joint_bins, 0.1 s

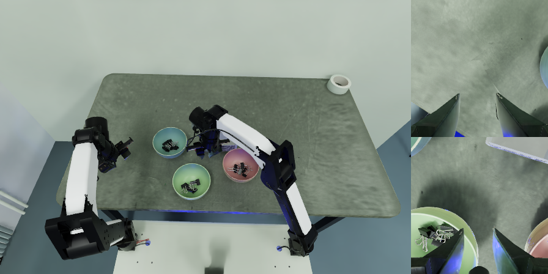R joints 46 129 122 -79 -7 27, 303 35 105, -7 11 -99, 32 -94 -13, 27. L joints 13 69 64 -69 4 -29, 238 345 163, 24 0 -97, 65 -74 16, 35. Camera -162 34 922, 56 0 -83, 2 -100 1

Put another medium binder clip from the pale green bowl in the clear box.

134 127 125 129 128 131 80 128 128 128 128 128 128 99
